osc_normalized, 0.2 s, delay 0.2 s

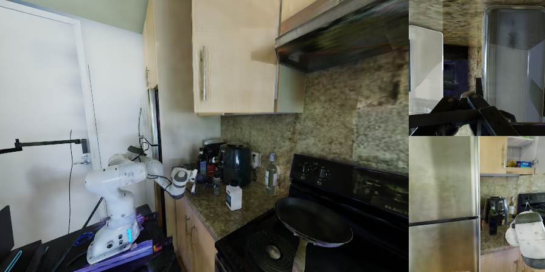R 589 -82 75, 72 -64 -28, 66 75 0, 53. Camera -41 -739 563, 61 78 -14, 79 -61 -1

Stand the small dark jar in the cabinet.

[0.007, -0.003, 0.260, 0.000, -0.004, -0.050, 0.69]
